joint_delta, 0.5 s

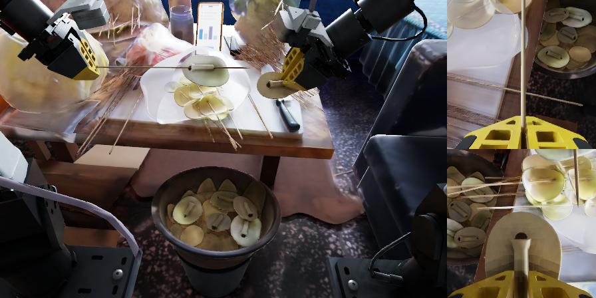R joints 7 91 63 -48 -39 -95, 305 -88 557, 10 65 -75, 94 19 29, 8. L joints 22 97 74 -75 34 104, 286 249 564, 11 -56 -82, -98 -19 0, 1. Camera -138 19 798, 73 1 -69, 3 -100 3

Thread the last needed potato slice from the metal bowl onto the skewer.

R514576580517490522492 L500500500500500500499
